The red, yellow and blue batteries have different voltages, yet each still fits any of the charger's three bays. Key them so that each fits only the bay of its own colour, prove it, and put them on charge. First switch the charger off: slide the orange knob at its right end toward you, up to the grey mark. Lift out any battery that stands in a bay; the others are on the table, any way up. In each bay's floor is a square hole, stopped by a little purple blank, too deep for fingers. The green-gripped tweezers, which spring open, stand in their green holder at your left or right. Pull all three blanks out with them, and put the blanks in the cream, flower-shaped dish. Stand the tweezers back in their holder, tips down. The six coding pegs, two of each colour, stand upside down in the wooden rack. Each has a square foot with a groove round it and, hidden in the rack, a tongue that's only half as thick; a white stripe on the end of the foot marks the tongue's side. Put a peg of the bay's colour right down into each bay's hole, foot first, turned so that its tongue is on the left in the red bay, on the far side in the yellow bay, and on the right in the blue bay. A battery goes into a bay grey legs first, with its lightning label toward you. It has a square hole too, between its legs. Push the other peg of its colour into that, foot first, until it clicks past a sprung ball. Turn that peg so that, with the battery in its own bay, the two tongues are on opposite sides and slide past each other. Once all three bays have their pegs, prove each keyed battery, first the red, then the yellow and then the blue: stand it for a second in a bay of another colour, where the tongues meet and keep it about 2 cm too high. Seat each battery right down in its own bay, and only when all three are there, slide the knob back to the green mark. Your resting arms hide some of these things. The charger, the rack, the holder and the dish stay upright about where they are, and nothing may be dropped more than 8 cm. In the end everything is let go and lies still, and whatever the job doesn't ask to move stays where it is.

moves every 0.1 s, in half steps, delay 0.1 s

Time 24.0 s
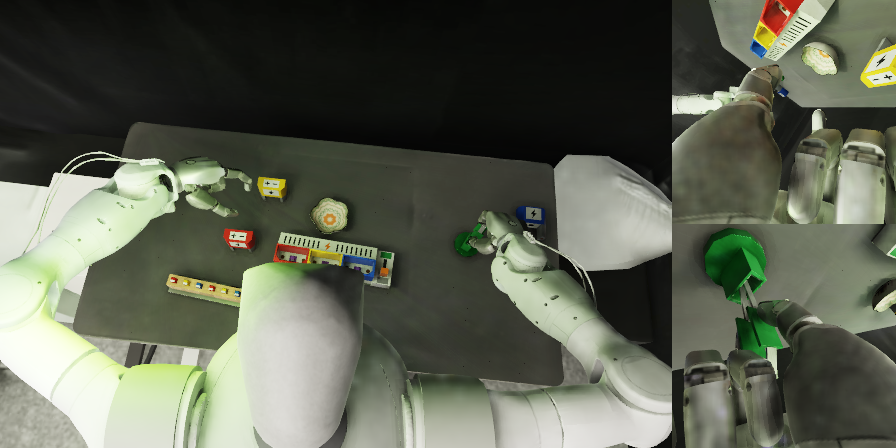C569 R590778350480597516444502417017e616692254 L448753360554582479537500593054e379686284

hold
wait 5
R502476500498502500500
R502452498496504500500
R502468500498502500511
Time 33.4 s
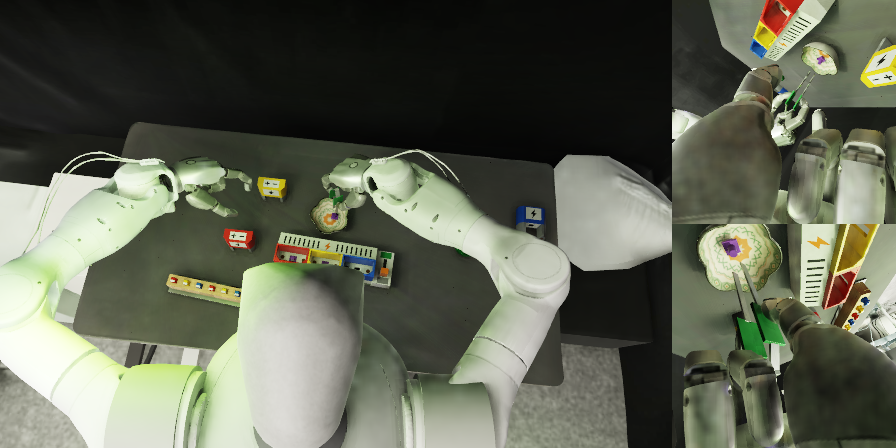C569 R503765366478597493544503410024e586696301 L448753360554582479537500593054e379686284

R491460428
R489474424
R486490417
R486500413
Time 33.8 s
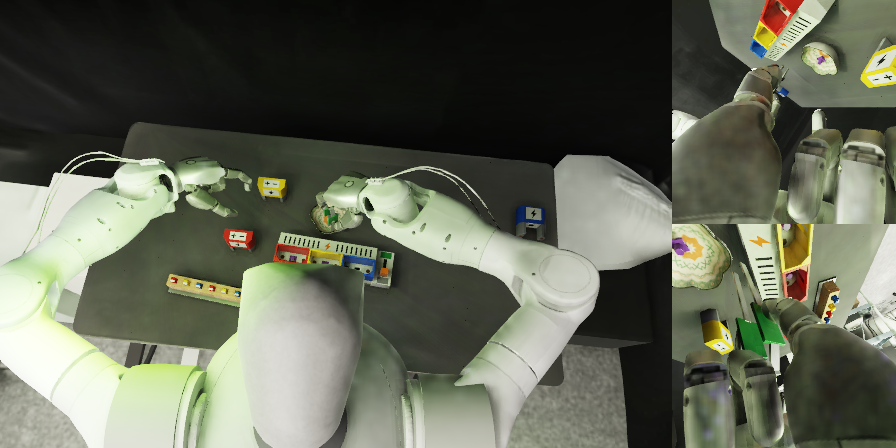C569 R501758350478597493544503410024e594693295 L448753360554582479537500593054e379686284

R488512420
R489522430
R494514462
R500502494
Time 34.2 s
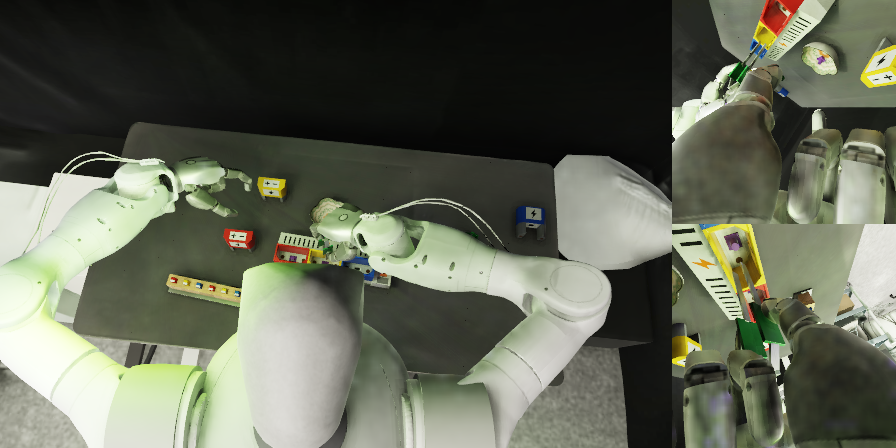C569 R498760334478597493544503410024e597694291 L448753360554582479537500593054e379686284

R500500502
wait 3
R498518498498502500500
R496538498498506500500
R496542498
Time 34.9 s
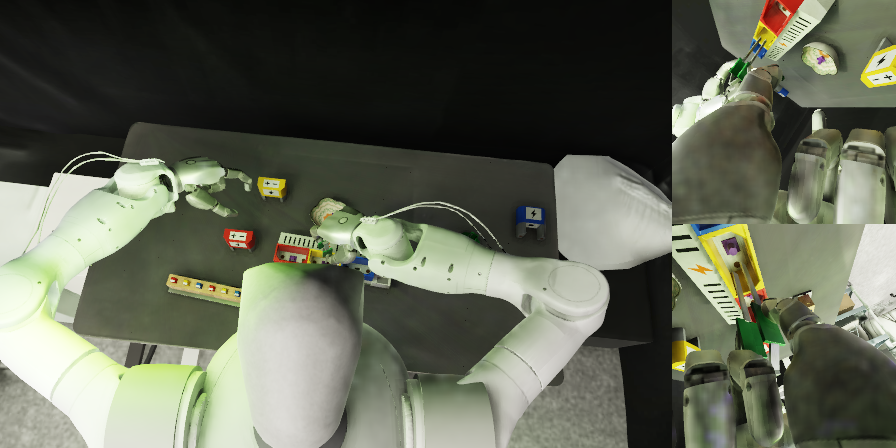C569 R498763333478597492542503409024e597695292 L448753360554582479537500593054e379686284

R498540498
R500532500
R500526500
R500514498500500500492
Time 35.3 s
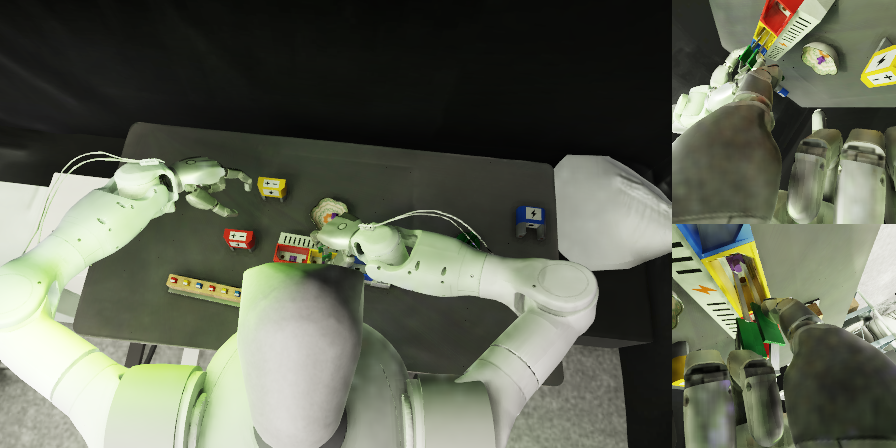C569 R498771333478597493541502409024e596698293 L448753360554582479537500593054e379686284

R500502498500500500492
hold
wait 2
R500492500
R500484500
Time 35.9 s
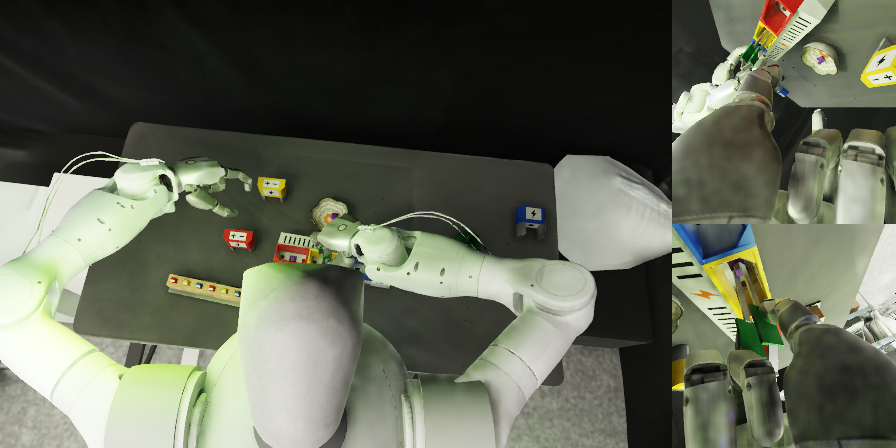C569 R498772333478597493541503409021e595699293 L448753360554582479537500593054e379686284

R500468500
R500454500
R500444502
R502440502
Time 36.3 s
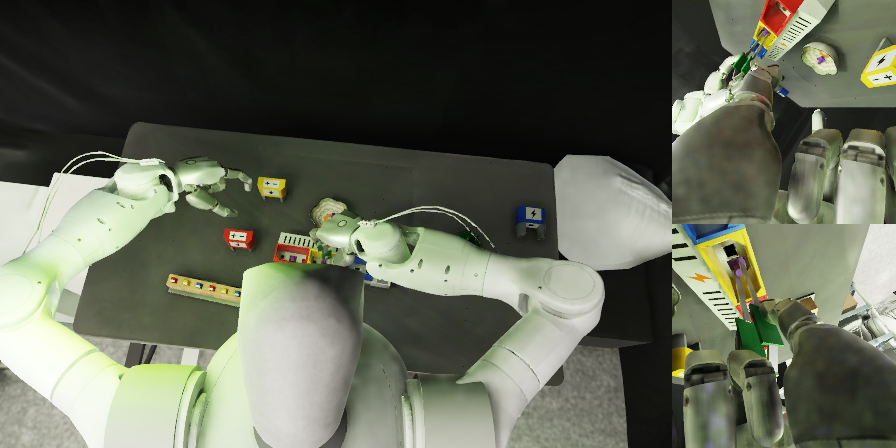C569 R497764333478597492541502409021e597695292 L448753360554582479537500593054e379686284

R502466502
R500492502
hold
hold
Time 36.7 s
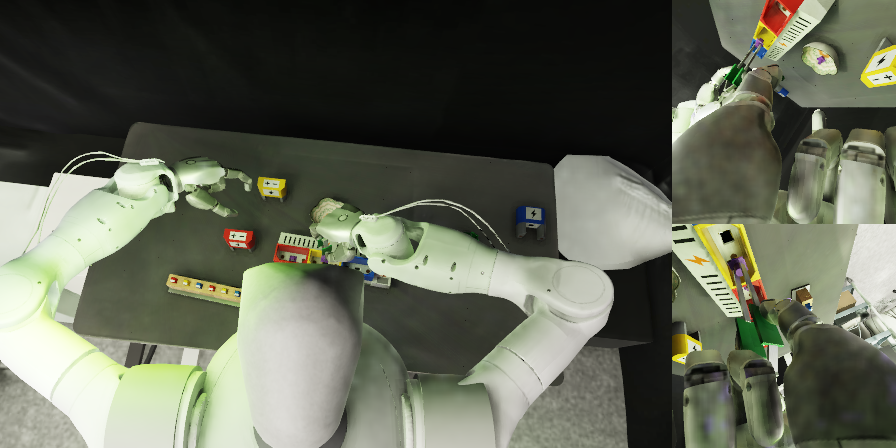C569 R498758333478597493541502409021e597693292 L448753360554582479537500593054e379686284

R500508550
R498516598
R495518608
R495520608
R496528594498498498500
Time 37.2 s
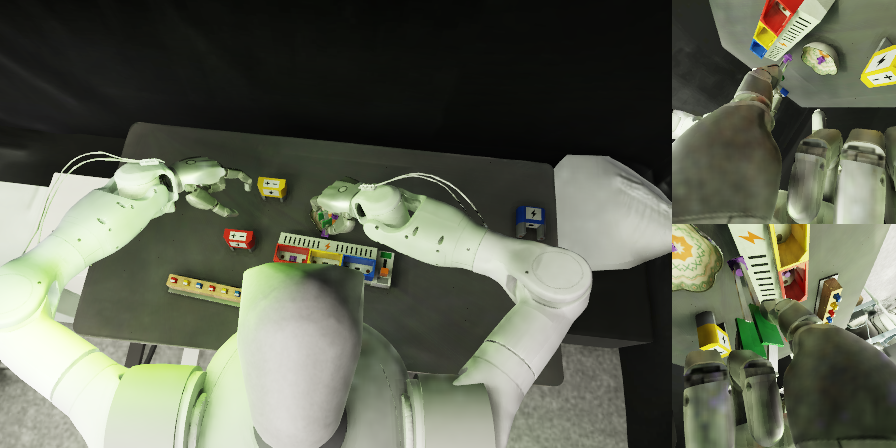C569 R498761354478597493541502409021e590694298 L448753360554582479537500593054e379686284

R495538576
R496524538
R496504506
hold
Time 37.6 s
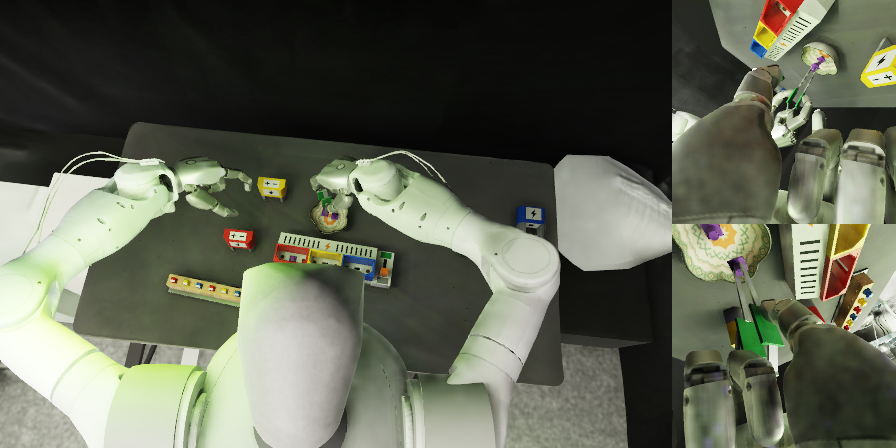C569 R497766366479597491541501409021e581696304 L448753360554582479537500593054e379686284

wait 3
R498516500
R496534502
R494542502
R494540502
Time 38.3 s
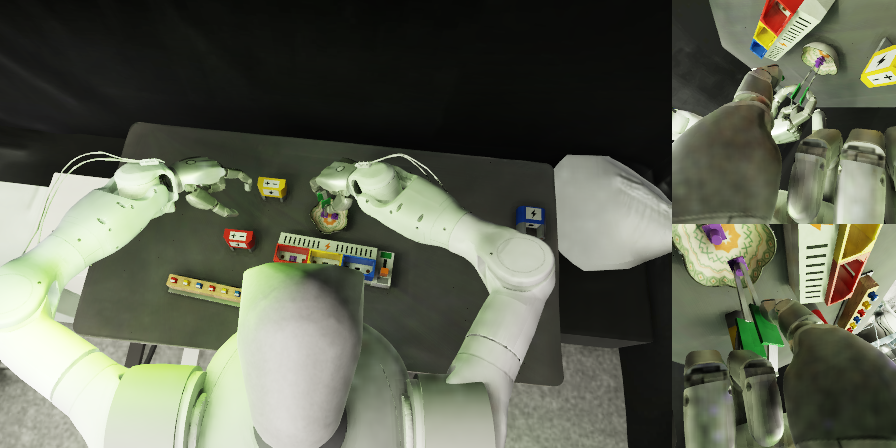C569 R496771367478597492541501409021e580698304 L448753360554582479537500593054e379686284

R498522500500500500507
R500504498500500500507
hold
hold
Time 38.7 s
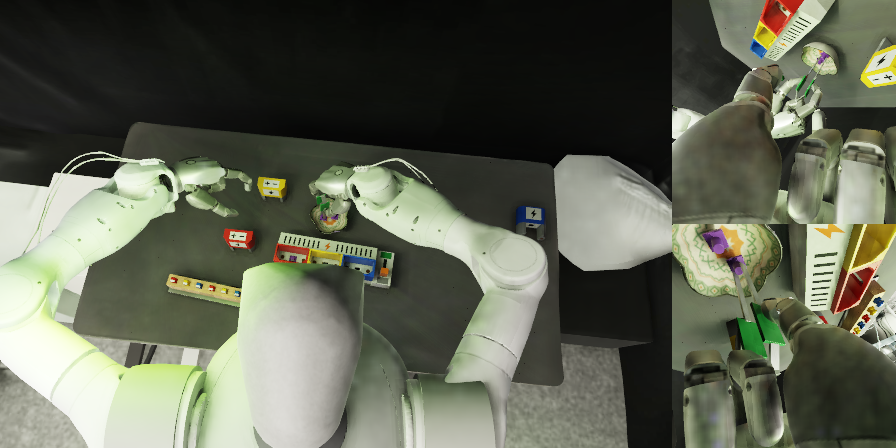C569 R496775367478597491541501409024e578700305 L448753360554582479537500593054e379686284

hold
hold
R500476500
R500454500
R500470502
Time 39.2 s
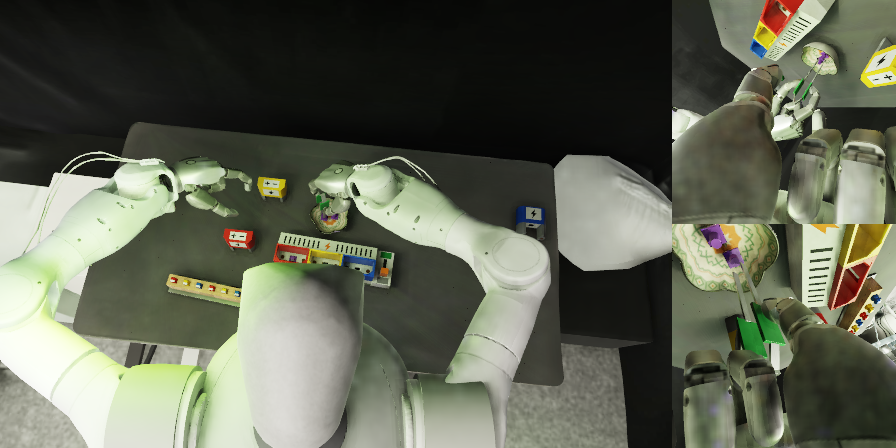C569 R496773367478597492541501409024e579699305 L448753360554582479537500593054e379686284

R502494500
hold
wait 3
R500490500
R500476500
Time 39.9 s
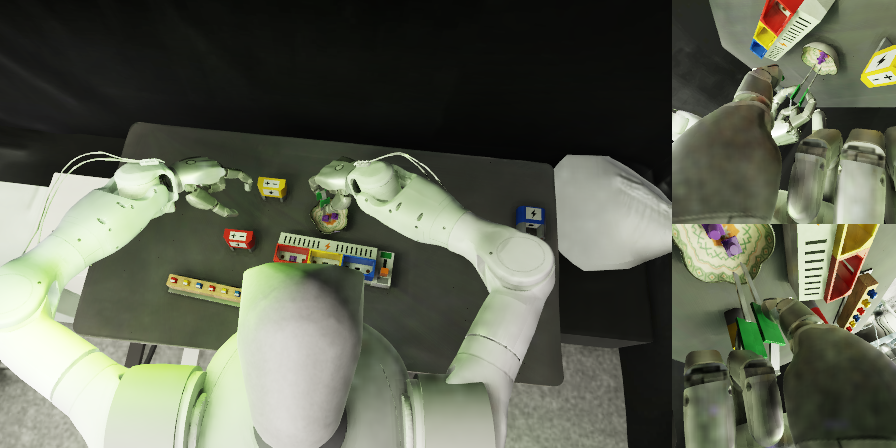C569 R496769367478597492541502409024e580697305 L448753360554582479537500593054e379686284

R479464469
R459458436
R455456428
R457458430
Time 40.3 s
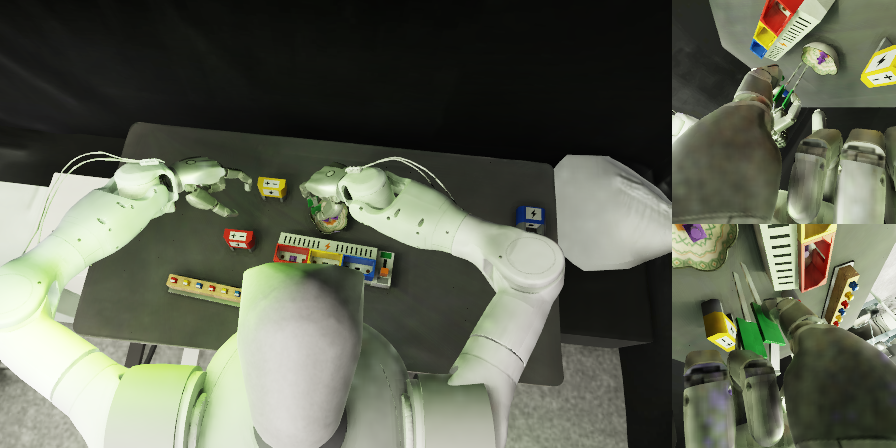C569 R490761358478597491541501409024e582694304 L448753360554582479537500593054e379686284

R457468430
R457478428
R461514438
R466546447
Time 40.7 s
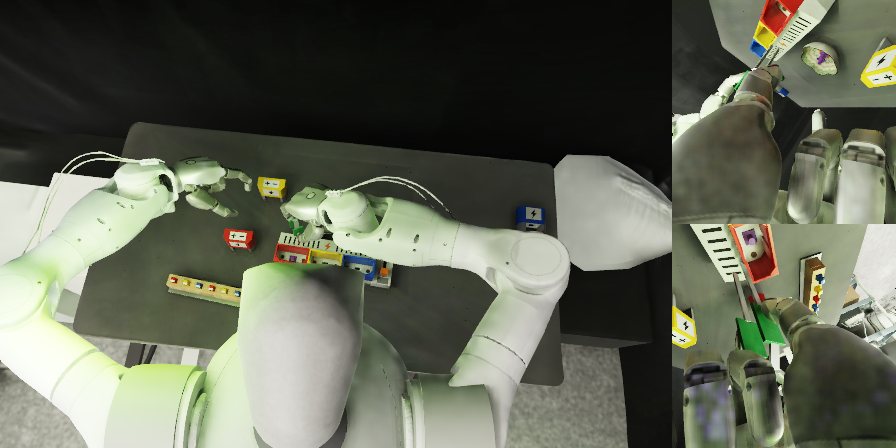C569 R481756342479597492541501409024e583692303 L448753360554582479537500593054e379686284

R481532469
R494506492
hold
hold
